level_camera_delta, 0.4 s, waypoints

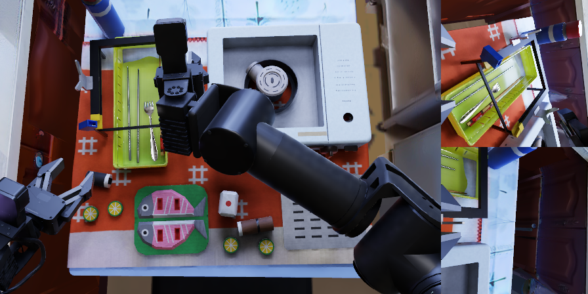R -87 672 295, -7 68 73, 100 1 8, 25. L -298 717 87, 33 55 76, 92 0 -40, 60. Camera 843, -2 98 19, 100 2 0

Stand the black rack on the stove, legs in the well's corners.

R500556501500500498501 L500501498500500500499
